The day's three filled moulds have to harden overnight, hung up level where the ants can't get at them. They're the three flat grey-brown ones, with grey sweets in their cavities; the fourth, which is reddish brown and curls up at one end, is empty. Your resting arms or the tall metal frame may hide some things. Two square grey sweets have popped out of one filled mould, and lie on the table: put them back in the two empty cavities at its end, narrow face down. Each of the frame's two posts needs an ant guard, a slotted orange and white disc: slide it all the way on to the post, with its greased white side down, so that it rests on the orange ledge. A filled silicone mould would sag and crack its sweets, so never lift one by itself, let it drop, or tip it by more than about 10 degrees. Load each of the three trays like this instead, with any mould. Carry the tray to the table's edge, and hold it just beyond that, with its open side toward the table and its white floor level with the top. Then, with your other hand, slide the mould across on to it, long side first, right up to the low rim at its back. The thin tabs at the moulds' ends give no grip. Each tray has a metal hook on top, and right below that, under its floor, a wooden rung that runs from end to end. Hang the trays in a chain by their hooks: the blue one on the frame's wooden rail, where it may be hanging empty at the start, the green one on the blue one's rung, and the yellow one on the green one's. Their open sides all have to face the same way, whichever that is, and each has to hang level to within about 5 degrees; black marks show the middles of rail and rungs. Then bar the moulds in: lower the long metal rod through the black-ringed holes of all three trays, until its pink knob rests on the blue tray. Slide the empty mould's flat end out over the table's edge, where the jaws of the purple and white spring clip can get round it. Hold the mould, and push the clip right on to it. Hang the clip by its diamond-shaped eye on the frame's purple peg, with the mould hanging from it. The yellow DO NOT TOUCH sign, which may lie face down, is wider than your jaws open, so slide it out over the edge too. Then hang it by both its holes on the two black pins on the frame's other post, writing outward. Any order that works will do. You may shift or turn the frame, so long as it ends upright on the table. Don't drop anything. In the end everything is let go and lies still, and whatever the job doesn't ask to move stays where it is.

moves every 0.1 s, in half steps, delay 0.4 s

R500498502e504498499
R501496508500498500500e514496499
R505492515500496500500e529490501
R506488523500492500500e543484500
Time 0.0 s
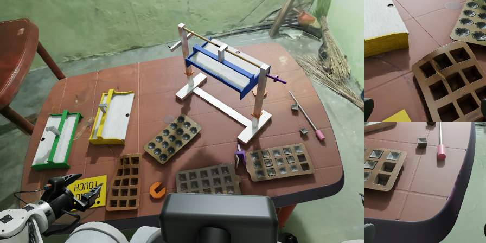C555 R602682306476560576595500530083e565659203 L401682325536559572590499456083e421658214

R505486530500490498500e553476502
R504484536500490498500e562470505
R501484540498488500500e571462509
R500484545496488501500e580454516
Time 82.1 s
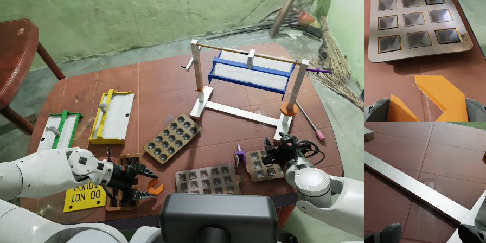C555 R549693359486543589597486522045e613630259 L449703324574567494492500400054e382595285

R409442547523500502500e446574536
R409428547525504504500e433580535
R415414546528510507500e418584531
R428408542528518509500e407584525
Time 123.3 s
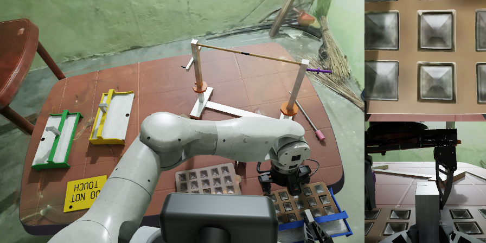C555 R561702295485504599599500515014e549639184 L552710318508598483401506487082e470623322

L505500473
L502500479496500501500
L503500485
L501500492
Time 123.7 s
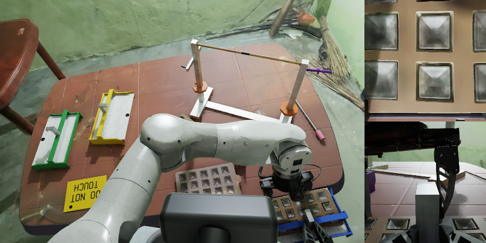C555 R561702295485504599599500515014e549639184 L552710313509597479401506487082e470624321

L501500494
L501500492498500498500
L501500492
L501500494
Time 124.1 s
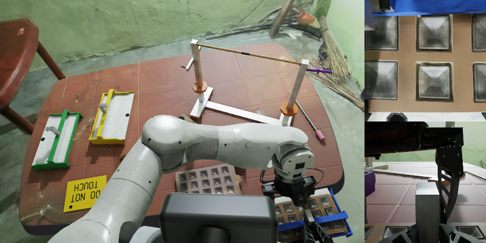C555 R561702295485504599599500515014e549639184 L553710309508597477401506487082e471625321

L499502504
L498502511
L498490513
L498476513
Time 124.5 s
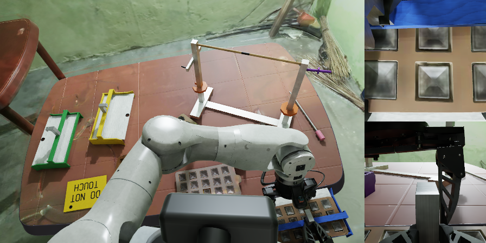C555 R561702295485504599599500515014e549639184 L553710307509597476401506487082e471625321

L498470513504498501500
L498474511
L498474511
L496472513e496470509
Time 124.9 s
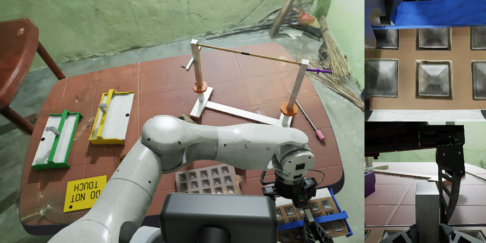C555 R561702295485504599599500515014e549639184 L553709308509596475401506487082e471625321

L496470513e496466509
L497474515
L498486511
L497494509
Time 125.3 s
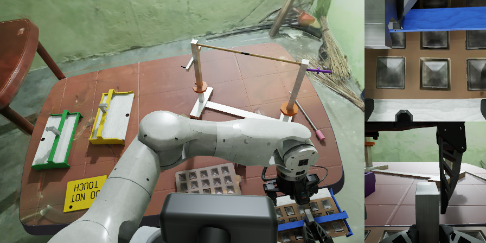C555 R561702295485504599599500515014e549639184 L553703308509597476401506487082e470622322

L497500507
L497500509
L497500509
L497500509
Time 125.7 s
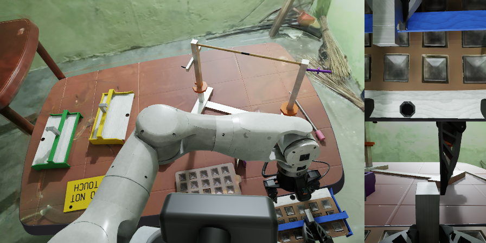C555 R561702295485504599599500515014e549639184 L553699309509597476401506487082e470618323

L497500509
L497500509
L499500506
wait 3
R499496496 L499490508
R501492492 L497480517
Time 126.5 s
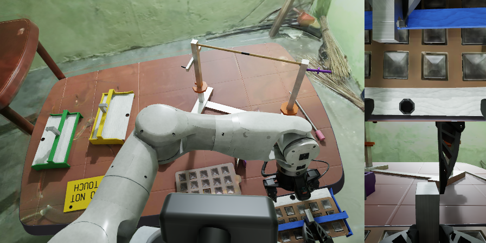C555 R561702295485504599599500515014e549639184 L553699310509597477401506487082e470617323

R502490489 L497476519
R502490489 L497478519
R502490489e483492497 L499476518
R503492491e479496498 L499482514e500472502
R503488495 L498482513e500470502
R502482498 L497480517
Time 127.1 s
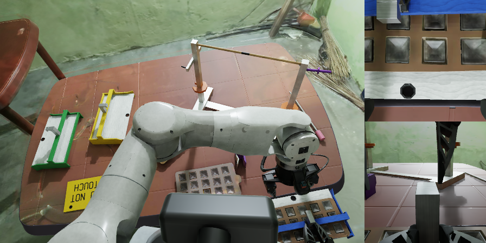C555 R561701293485504599599500515014e548638184 L552696313509597477401506487082e469615324

R502480498 L499478516
R503480495 L499476518
R503480495e477488496 L497476519
R502484498e473494499 L499482514e500472500
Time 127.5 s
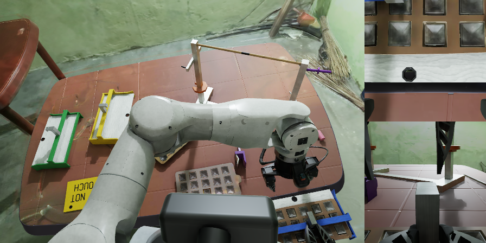C555 R561698292485503599599500515014e546636183 L552692316509597477401506486082e469611324

R504488499 L499492508e504474499
R502490498
R502490498 L502502498
R500490498e480498502 L503500495
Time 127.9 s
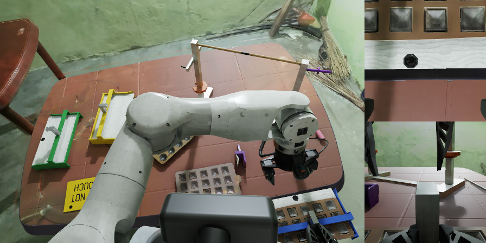C555 R561695292484504599599500516014e544634182 L551688319508597477401505487082e468609325

R500492498e474500503 L503500495
R504492499
R504492499 Le506484497
R502494498 Le506482497
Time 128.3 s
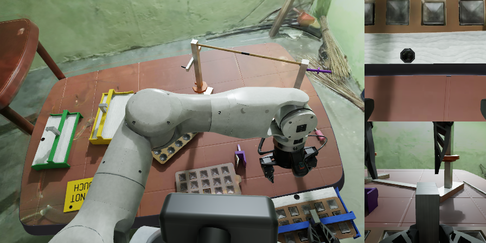C555 R561692292485504599599500515014e542633181 L551687320509597477401505486082e468605325

R500494498
R500494498e478502504
R502492498e474502505
R504492499
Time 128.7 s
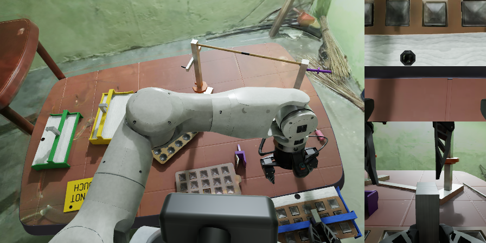C555 R562691292485503599599500515014e539633182 L551687320509597477401506486082e469604324

R502492500
R502494500
R502494498
Re484502503
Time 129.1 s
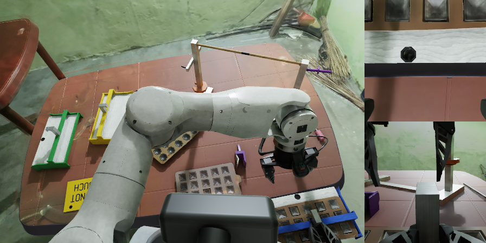C555 R562689291485504599599500515014e536632182 L551687320509597477401506486082e469603324

Re485504505 Le504490499
Le504490499
hold
hold
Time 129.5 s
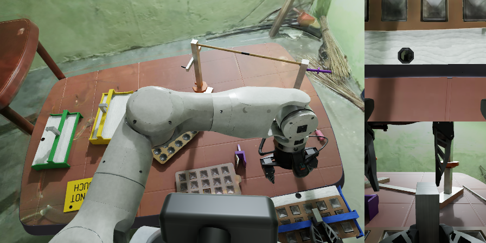C555 R562688291485504599599500515014e536632182 L551687320509597477401506486082e469603324

hold
L490502512502498502500e494496501
L465508545505490503500e479490506
L425512593507480507500e455478510
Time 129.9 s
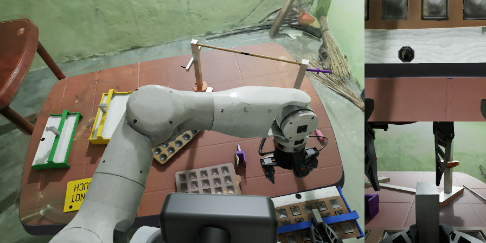C555 R562688291485504599599500515014e534632182 L551687320509597477401506486082e469602324

L384510633508468513500e433468512
L345504656511460514500e415460511
L309498669512452512500e397454505
L276488663510446510500e383450495
L252478643510440508500e377450482
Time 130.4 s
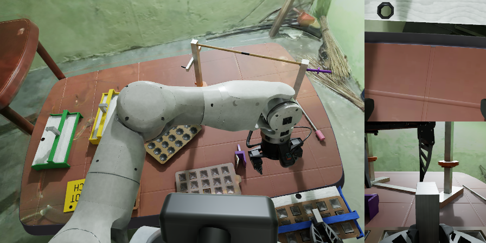C555 R562688291485504599599500515014e534632182 L541688332507598481403502477082e462599325

L237470619509436504500e372452466
L231470584506434499500e372460454
L239476550505434495500e376470443
L255484516504436491500e384482434
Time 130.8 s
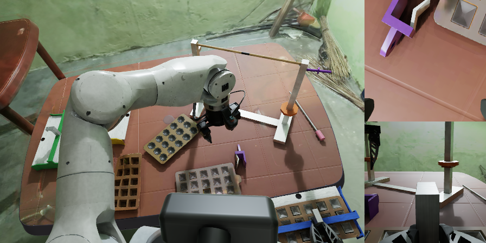C555 R562688291485504599599500515014e534632182 L506688361504599488414498449082e445591326

L284494486502442487500e396492430
L317506468501448486500e410502431
L354514459501454484500e425508436
L389518457499462486500e441512446
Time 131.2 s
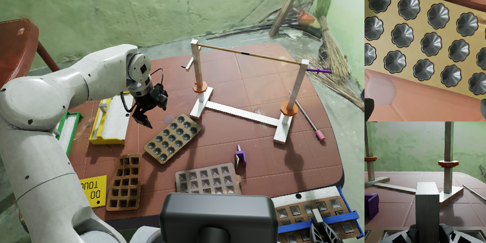C555 R562688291485504599599500515014e534632182 L445682380509600497452502412082e416582315

L424516465500472490500e458512459
L458510479501484494500e477508474
L484504491499494496500e490504490
hold
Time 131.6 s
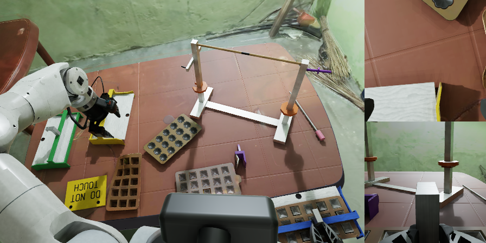C555 R562688291485504599599500515014e534632182 L410684374520598503486505401082e398582302

hold
hold
hold
hold
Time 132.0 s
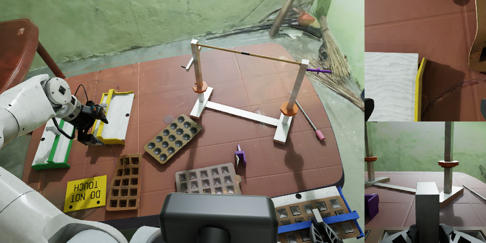C555 R562688291485504599599500515014e534632182 L402686370523597505496506400082e393583297

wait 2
R499498506e508502499
R494492523502496500490e528504497
R484486546502490502490e558508496
R473478562504486501490e583510497
R460472570504484501490e600508502
R447472569502484502490e610506511
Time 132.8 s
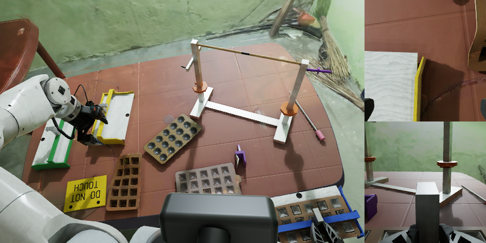C555 R562688292485504599599500515014e534632182 L402686370524597505497506400082e393584297

R438472562500484502490e613502518
R434474551500482502490e611500527
R434478538500484500490e601496532
R443484525498488498490e585494533
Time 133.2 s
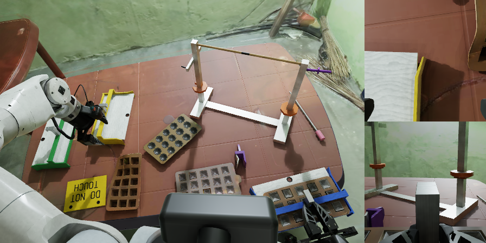C555 R559684303478502598598500522014e550634182 L402686370524597505497506400082e393584297

R453488513498490498490e564492529
R470492505500492498490e538494519
R486496503e516498507
R496498501
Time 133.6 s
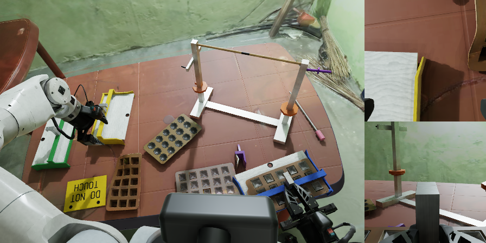C555 R546679315468503595595500532014e573634187 L402686370524597505497506400082e393584297

hold
hold
hold
hold
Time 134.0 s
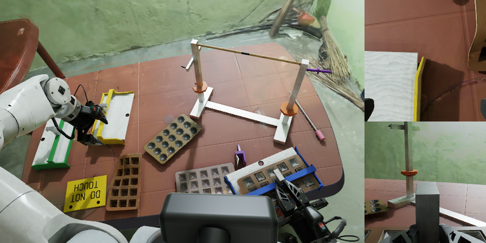C555 R541678316464504593593500536014e581633191 L402686370524597505497506400082e393584297

R497500505500502500490e500504502
R495500519498506502490e497518509
R491496540499508506490e497538519
R487490561500512510490e496556531
R479484575500516510490e494570544
R468478583500514510490e494576556
R459468587501512508490e494580568
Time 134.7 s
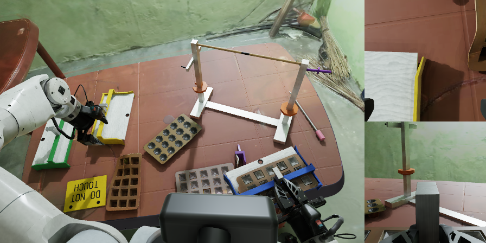C555 R541678319467505594594501533014e581636192 L402686370524597505497506400082e393584297

R453460586501510506490e494578580
R446452581503508504490e496572588
R445446575502506500490e497564594
R443442565503504495490e497554596
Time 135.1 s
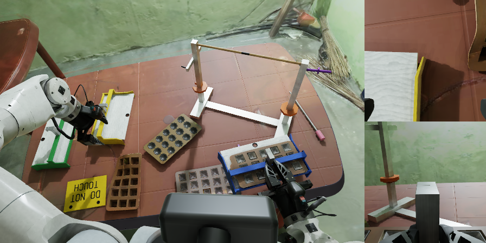C555 R537677333477505597597508522014e580649201 L402686370524597505497506400082e393584297

R445438553505502493490e497542594
R451442542506500491490e499530586
R461448531506500491490e499520571
R471460521505500493490e498514555
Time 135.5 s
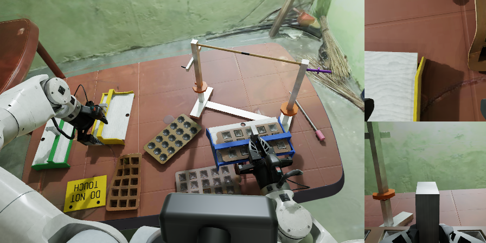C555 R527669349484507598598508516014e579662218 L402686370524597505497506400082e393584297

R482474511503500495490e498508535
R491488506e499504514
R496494503
hold
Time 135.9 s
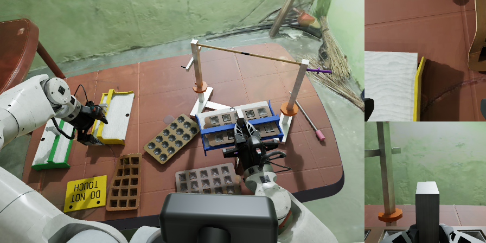C555 R519660357486505599599501514014e579668233 L402686370524597505497506400082e393584297

hold
hold
R503498508502504500490e495504505
R514498524500512502490e482512522
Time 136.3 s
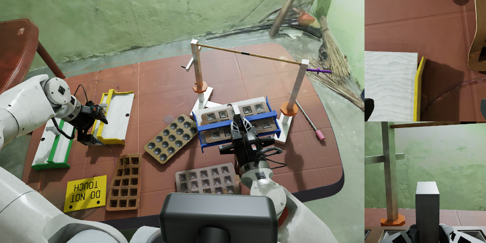C555 R517657358485505599599499515014e578669238 L402686370524597505497506400082e393584297

R525500546498524502490e467520545
R530496564498532502490e452524570
R523486573498536502490e440522586
R518474574500538502490e431516600
R504460568500536500490e428504607
R492450556500534498490e428492607
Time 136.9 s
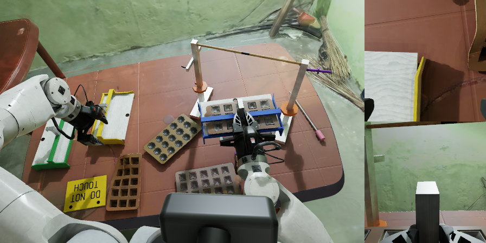C555 R521657364498505600600501502014e573671244 L402686370524597505497506400082e393584297

R482438546502528498490e433482600
R477440533503522495490e442478584
R480448522503518495490e455478563
R484468513501510496490e470484538
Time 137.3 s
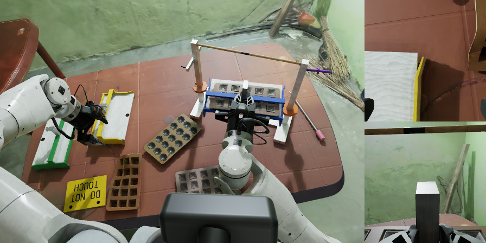C555 R525651377526506596597502474014e560674262 L402686370524597505497506400082e393584297

R493486505e489492516
hold
hold
hold
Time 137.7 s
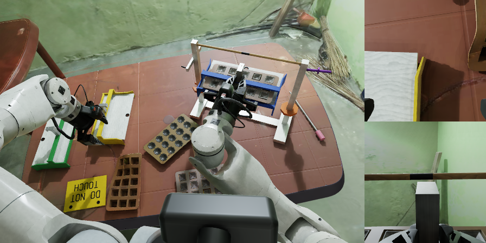C555 R522640383540504591591501459014e549670277 L402686370524597505497506400082e393584297

hold
R504502511
R510498523
R513496526
R514494524e479502496
R512496520e474504491
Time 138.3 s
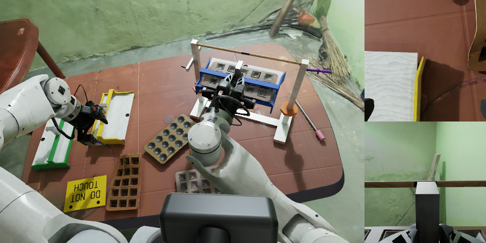C555 R521639383541504591591500459014e548670279 L402686370524597505497506400082e393584297

R511504516
R511502516
R509498517
R506496513
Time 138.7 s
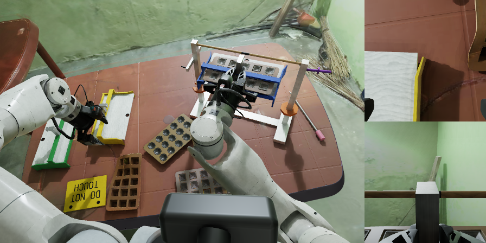C555 R523638388541503591591499459014e547669280 L402686370524597505497506400082e393584297

R506498511e487500498
R506498511e487500498
R505504507
R505504507
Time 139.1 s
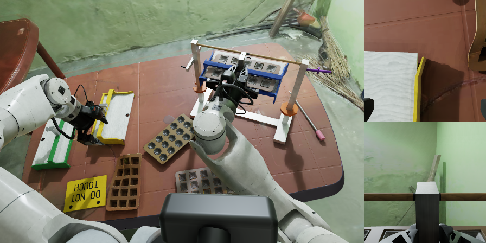C555 R525639391541504591591499459014e546669281 L402686370524597505497506400082e393584297

R503500508
R503498508
R503498508
R503500508
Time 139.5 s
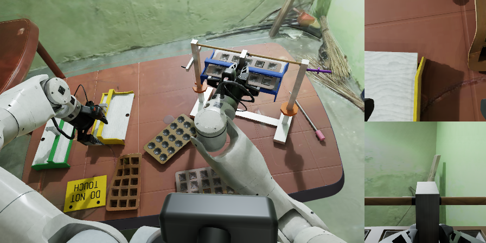C555 R526638393541504591591499459014e545669281 L402686370524597505497506400082e393584297

R505500507
R503500508
R505498507
R505498507
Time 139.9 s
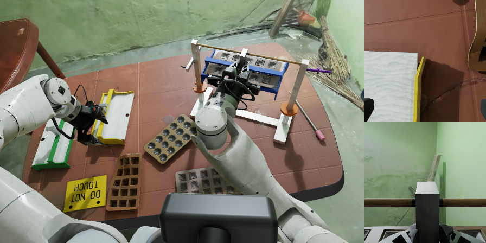C555 R526638394541504591591499459014e545668281 L402686370524597505497506400082e393584297

R505498507
R503500508
R503500508
R505500507
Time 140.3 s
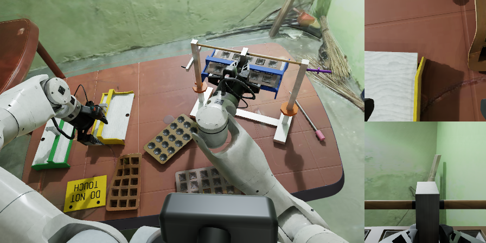C555 R526638395541504591591499459014e545668282 L402686370524597505497506400082e393584297

R505498507
R505500505
R503500504
hold
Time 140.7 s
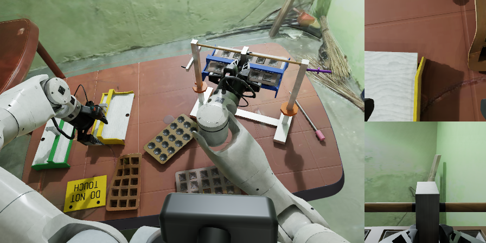C555 R527638396541504591591499459014e545668283 L402686370524597505497506400082e393584297

hold
hold
hold
hold
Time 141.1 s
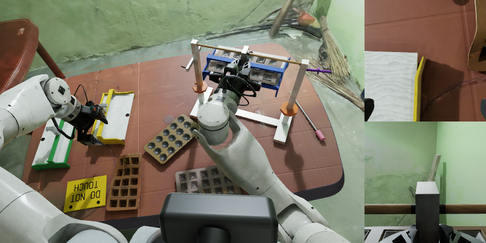C555 R527638397541504591591499459014e545667283 L402686370524597505497506400082e393584297

hold
R502504500
R502510500
R500512500
R500512500
R500512498
R500514498
R500510498498500500516
R500508498498500500516
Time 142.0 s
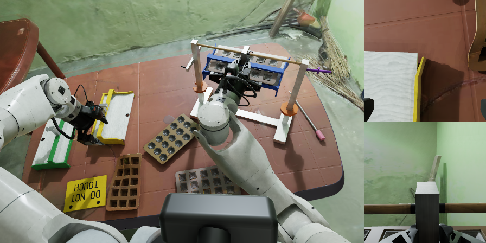C555 R527639397541503591591500459014e545668283 L402686370524597505497506400082e393584297

R500508498498500500514
R500508498
R500508498
R500508498
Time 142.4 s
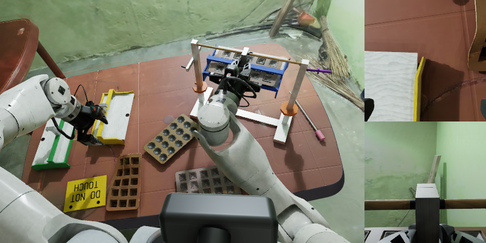C555 R527639397541503591591500459021e545668282 L402686370524597505497506400082e393584297

R500506500
R496502491
R492502481
R488500478
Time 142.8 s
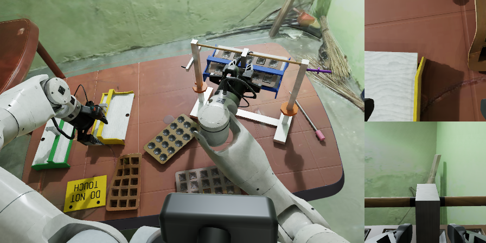C555 R527640397541504591591500459029e545668282 L402686370524597505497506400082e393584297

R486500480
R487500482
R489500482
R491500485
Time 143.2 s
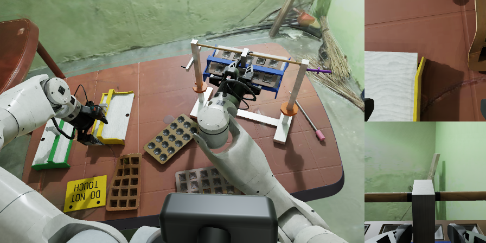C555 R527640395542504591591500458029e545669281 L402686370524597505497506400082e393584297

R490500488
R490502490
R490502490
R492500489e487506486
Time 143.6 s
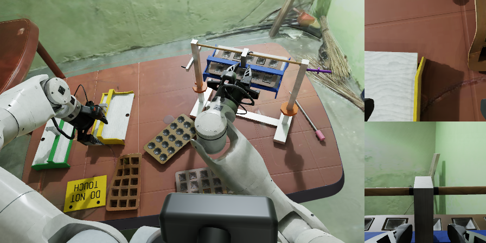C555 R525640391542504591591500458029e545669279 L402686370524597505497506400082e393584297

R492500489e485506486
R496502491
R497502492
R495500493
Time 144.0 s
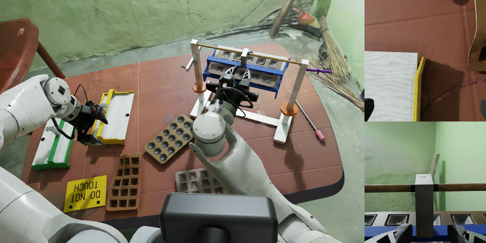C555 R524640389542504591591500458029e544670278 L402686370524597505497506400082e393584297

R495500493
R493500493
R495500493
R492500491
